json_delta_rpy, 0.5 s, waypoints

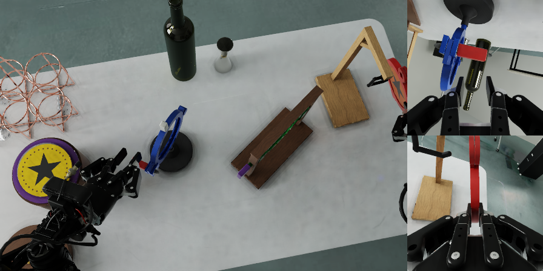R 464 -474 163, 82 -14 -55, 8 -93 35, 13. L 438 162 160, 74 -53 -42, 46 85 -26, 35. Camera 202 34 1011, 29 -4 -96, -14 -99 0

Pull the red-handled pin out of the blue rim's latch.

{"right": {"position": {"x": -1.9, "y": 15.0, "z": -10.8}, "rotation": {"roll": 1.5, "pitch": 1.2, "yaw": -0.5}, "grip": 0.00}, "left": {"position": {"x": 0.2, "y": -0.4, "z": 0.1}, "rotation": {"roll": 0.0, "pitch": -0.1, "yaw": 0.0}}}
